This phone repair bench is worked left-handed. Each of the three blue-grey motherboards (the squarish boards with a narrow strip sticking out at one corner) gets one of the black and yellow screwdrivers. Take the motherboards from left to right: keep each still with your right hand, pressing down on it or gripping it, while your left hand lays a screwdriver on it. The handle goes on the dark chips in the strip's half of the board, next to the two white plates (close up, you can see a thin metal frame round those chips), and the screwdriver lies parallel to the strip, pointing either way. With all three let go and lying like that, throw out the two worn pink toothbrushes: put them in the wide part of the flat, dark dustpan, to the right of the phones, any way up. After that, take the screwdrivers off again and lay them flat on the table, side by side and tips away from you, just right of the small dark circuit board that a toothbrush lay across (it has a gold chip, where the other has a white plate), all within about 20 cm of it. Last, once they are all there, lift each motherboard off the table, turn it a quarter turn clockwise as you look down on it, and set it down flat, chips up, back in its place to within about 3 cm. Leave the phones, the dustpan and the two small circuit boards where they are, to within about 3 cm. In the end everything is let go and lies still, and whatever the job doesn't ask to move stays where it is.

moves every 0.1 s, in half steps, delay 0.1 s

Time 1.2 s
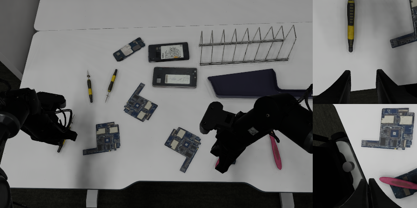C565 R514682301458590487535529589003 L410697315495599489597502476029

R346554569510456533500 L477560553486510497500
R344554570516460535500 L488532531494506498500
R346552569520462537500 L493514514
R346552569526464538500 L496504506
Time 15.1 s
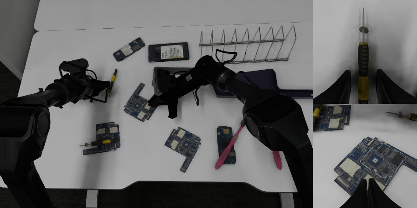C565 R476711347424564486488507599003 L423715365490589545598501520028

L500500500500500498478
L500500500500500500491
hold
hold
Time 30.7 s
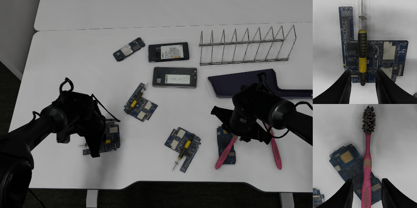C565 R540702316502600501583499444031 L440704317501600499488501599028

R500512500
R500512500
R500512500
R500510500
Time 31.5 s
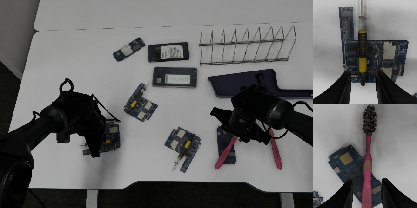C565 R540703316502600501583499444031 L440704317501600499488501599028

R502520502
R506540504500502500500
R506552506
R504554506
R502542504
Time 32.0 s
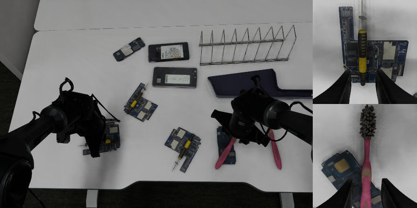C565 R541711316502600500582498443031 L440704317501600499488501599028

R500528504
R498514502
R498506502
hold
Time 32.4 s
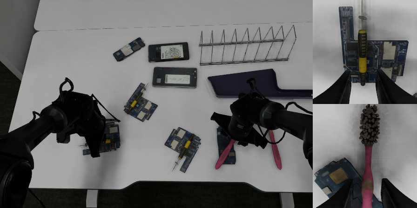C565 R541715317502600501583499444031 L440704317501600499488501599028

hold
hold
hold
R500500500500502500476
R500500500500502500476
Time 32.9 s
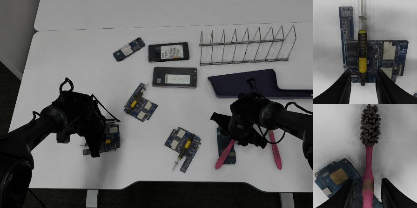C565 R541715317502600501582499443019 L440704317501600499488501599028

R500498500500502500488
hold
hold
hold
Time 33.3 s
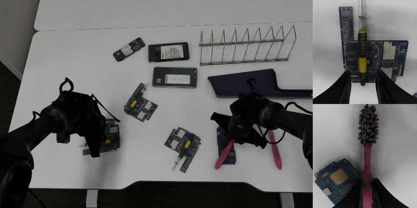C565 R541715317502600501582499443012 L440704317501600499488501599028

R500486500
R500474500
R505444524502512504490
R511416547506526506490
R522418599513556511504
R532434634517578515500
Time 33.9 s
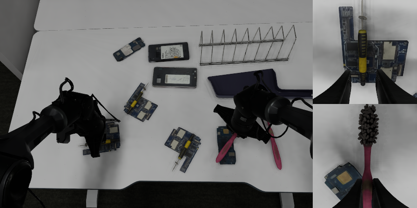C565 R543706324501600503574502433012 L440704317501600499488501599028

R539454656519592515500
R544470660519598513500
R541476648519592511500
R540478638518586507500
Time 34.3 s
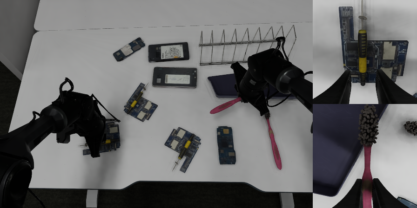C565 R549700351498599516529516405012 L440704317501600499488501599028

R532480606514566503500
R527484581510552501500
R515488543506528500500
R507490520502514500500
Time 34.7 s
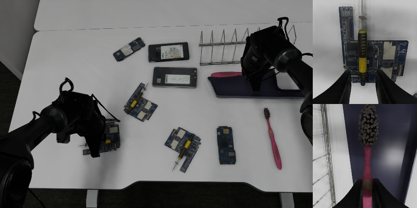C565 R554699366503597522497523403012 L440704317501600499488501599028

R502492506
R502492504
R500492504
R500492504
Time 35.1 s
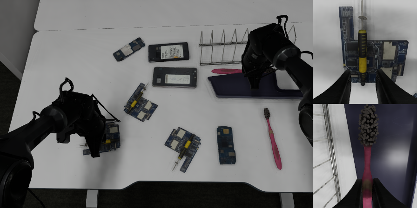C565 R554699367504597522495522403012 L440704317501600499488501599028

R500494502
hold
hold
hold
R508526504500500500490
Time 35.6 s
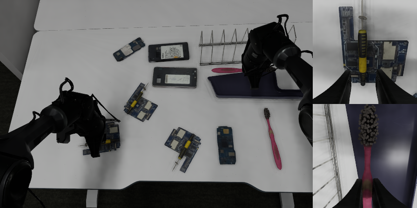C565 R554698367504597522495522403012 L440704317501600499488501599028

R516556505500500500504
R516580501
R510592501
R504572500502498500490
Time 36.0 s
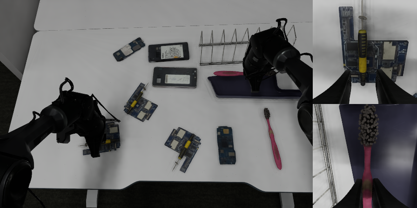C565 R556708367504598521494521402012 L440704317501600499488501599028

R500548500
R500526500502500500504
R500512500
R500508498
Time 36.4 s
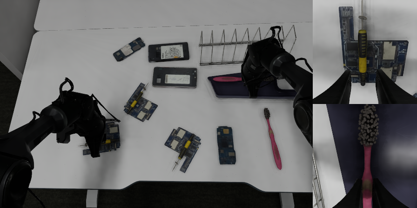C565 R557713367505597522495522403012 L440704317501600499488501599028

R498508498
R498508498500500500490
R500508498
R498506498500500500504
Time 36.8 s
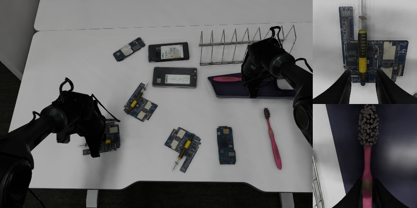C565 R557714367505597522494522403012 L440704317501600499488501599028

R498504498
R500502498500500500490
hold
R498500498500498500504
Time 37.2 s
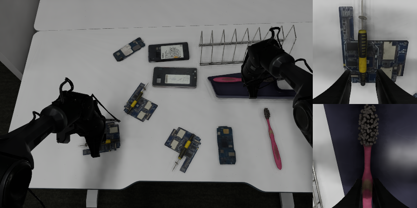C565 R557714367505597522494522403012 L440704317501600499488501599028

hold
R498498500500500500490
R500498500500500500520
R500496500500500500521
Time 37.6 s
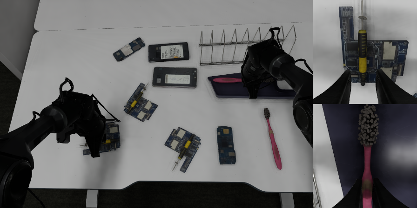C565 R557715367505597522494522403023 L440704317501600499488501599028

R500484500500500500514
R500472500
R502434492498492500500
R503396486498482500500
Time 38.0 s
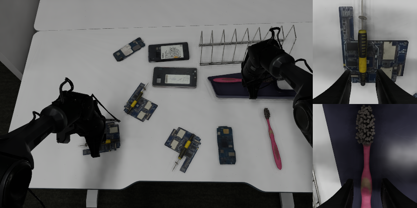C565 R557710366505598521497521402031 L440704317501600499488501599028

R509406453496448498500
R517434425492418494500
R524472400487398491500
R526494394485390489500
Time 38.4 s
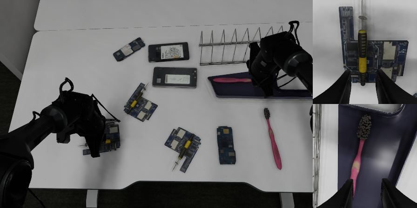C565 R560700355500599517532516407031 L440704317501600499488501599028

R524502396489388489500
R524504398495386486500
R524506400499386486500
R524510402501386486500
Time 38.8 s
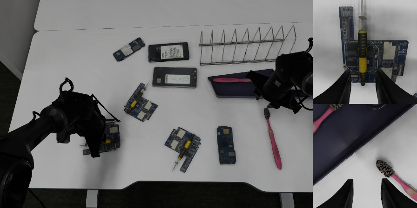C565 R565702334498600509587506451031 L440704317501600499488501599028

R526522406505388486500
R527534410507392486500
R519556443507426490500
R511570477506458494500
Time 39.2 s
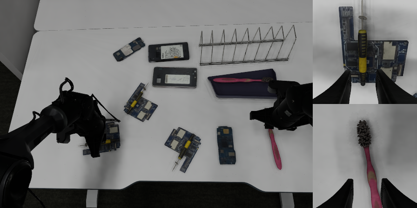C565 R568708320499600509600501500031 L440704317501600499488501599028

R504558502506484500500
R502546506504494500500
R502524504
R502512502
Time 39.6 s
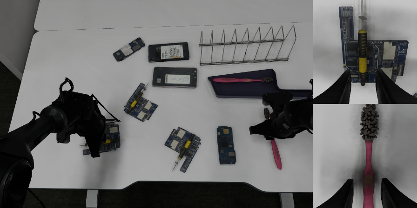C565 R569716320499599511600500507031 L440704317501600499488501599028

R502506500
R502506498
R502504498
R502504498
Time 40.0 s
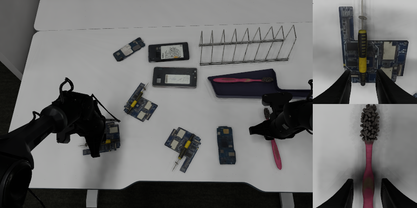C565 R569716320499599511600500507031 L440704317501600499488501599028

hold
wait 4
R500500500500500500476
R500500500500500500476
R500500500500500500489
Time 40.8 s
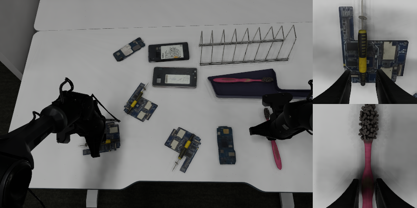C565 R569716320499599511600500507012 L440704317501600499488501599028

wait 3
R500488500
R500476500
R493446516500484500490
R484418537500466500490
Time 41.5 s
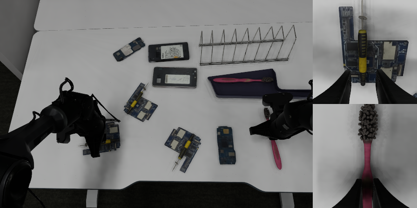C565 R569714320499599511600500509012 L440704317501600499488501599028

R470418572502434500504
R458432595502412500500
R450450607502396500490
R446464609500390500490
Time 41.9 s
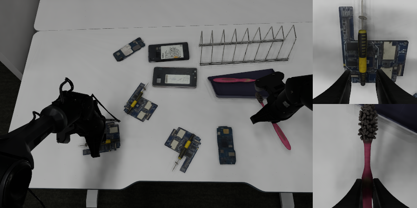C565 R565703335496599511587499549012 L440704317501600499488501599028

R442474606500386498504
R442480604500386500500
R445506591500396500490
R451530581500408500490
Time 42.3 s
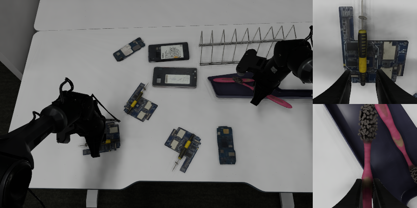C565 R558702355491599507542497590012 L440704317501600499488501599028

R465552546498442502504
R475562518498470502500
R482548503498490502490
R484530503
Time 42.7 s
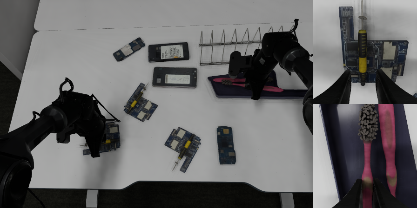C565 R555712360490599503519499598012 L440704317501600499488501599028

R484516503502496504504
R486512499
R486510497500496502490
R486508497
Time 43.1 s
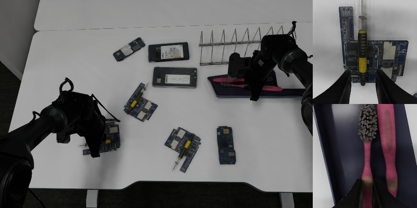C565 R555713360489599504519498598012 L440704317501600499488501599028

R486506497500498502504
R486506499
R488506499498498502490
R490504499
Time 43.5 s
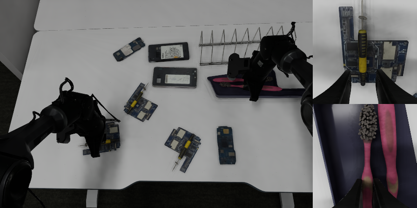C565 R554713360489599504518498598012 L440704317501600499488501599028

R492502496498500502504
R496502498
R498502498498500500490
hold
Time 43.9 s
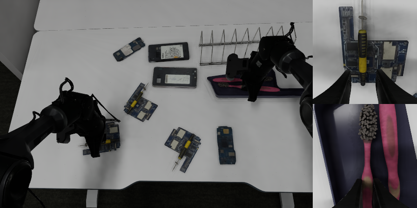C565 R553714360488599503519499598012 L440704317501600499488501599028

R502498500500500498504
hold
R504498502502500498490
hold
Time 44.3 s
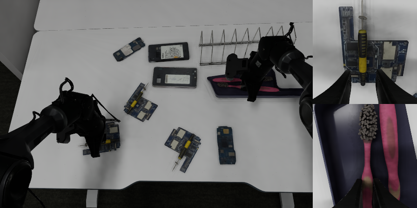C565 R553714360488599504518499598012 L440704317501600499488501599028

R502498500500500500515
R502496498500500500515
R502484500500500500510 L498520500
R502468502 L496540498
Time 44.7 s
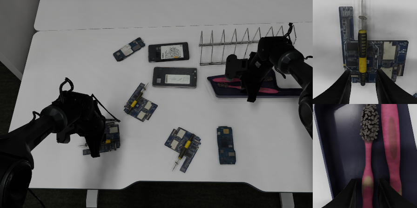C565 R553715360488599503518500598025 L440706317500600498488502599028

R516426501 L496554498
R528386500506500500500 L498556500
R570382498514502499500 L498542502
R610400493520502499500 L500530502
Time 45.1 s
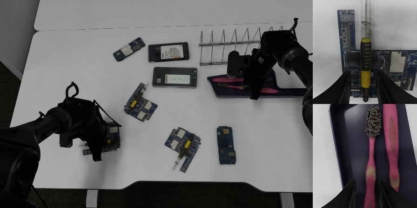C565 R555703359488599503517499599025 L439713316500600499488501599028

R614434489518502499500 L500516502
R595456488514500497500 L500510500
R554470499510500499500 L500504500
R526478502508500500500
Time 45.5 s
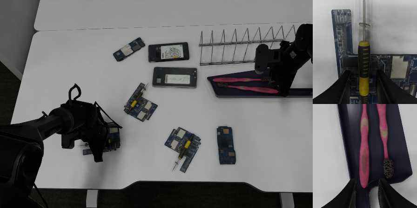C565 R571696357490599509518493598025 L439715316500600499488501599028

R510482503506500502500
R506482504
R504482506
R504482506
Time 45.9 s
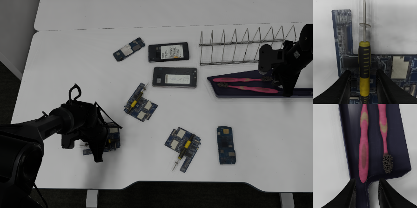C565 R572695357490599510517492598025 L439715316501600499488501599028

R504486504
R502490504
R502496502
hold
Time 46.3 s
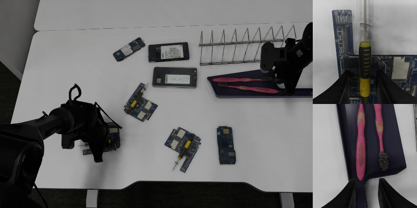C565 R572694357489599511517491598025 L439715316500600499488501599028

hold
hold
hold
L500500500500498502479
L500500500500498502479
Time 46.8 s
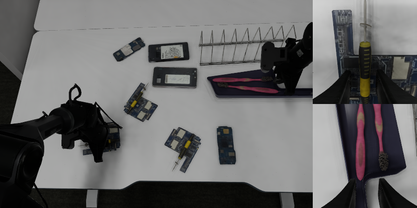C565 R572694357489599511517491598025 L439715316500600499487501599013

L500500500500500500491
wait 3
L500488500
L500474500
L528450500502512500500
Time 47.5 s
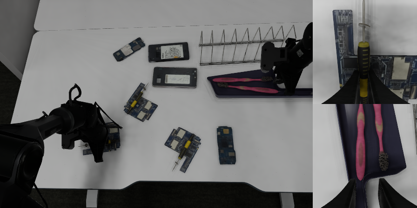C565 R572694357489599511517491598025 L440714316500600498488502599009

L558426499504526500500
L610434495508550500500
L644454491512566499500
L666472490512576497500
